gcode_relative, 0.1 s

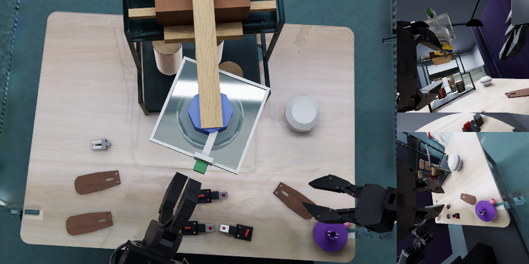R 257 -186 150, 18 68 -71, -95 30 4, 39. L 287 76 195, 93 -34 10, 20 28 -94, 101. Camera 167 53 1206, 20 1 -98, 6 -100 0

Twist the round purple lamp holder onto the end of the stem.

T1 G91 G1 X-9.5 Y-9.3 Z-8.1 A-4.3 B1.1 C-0.8 S40.3
T2 G91 G1 X-1.2 Y-0.9 Z-2.5 A-2.7 B3.2 C0.2 S100.5
